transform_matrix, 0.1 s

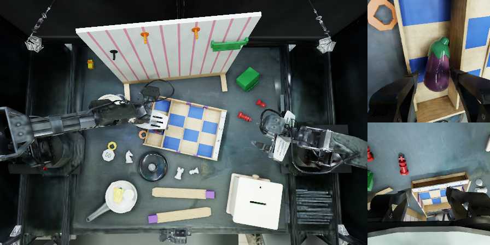R 55 -265 132, 15 54 -83, -92 37 8, 59. L 90 90 33, -5 -25 -97, -21 -94 26, 41. Camera 15 -2 855, 11 -1 -99, 0 -100 1
right matrix: -0.351 -0.925 0.146 0.055 -0.752 0.372 0.544 -0.265 -0.557 0.081 -0.826 0.132; gripper: 0.059
left matrix: 0.976 -0.211 -0.048 0.090 -0.216 -0.942 -0.255 0.090 0.008 0.259 -0.966 0.033; gripper: 0.041

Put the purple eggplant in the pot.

right matrix: -0.351 -0.925 0.146 0.054 -0.752 0.372 0.544 -0.265 -0.557 0.081 -0.826 0.132
left matrix: 0.976 -0.210 -0.050 0.089 -0.216 -0.944 -0.249 0.092 0.005 0.254 -0.967 0.031
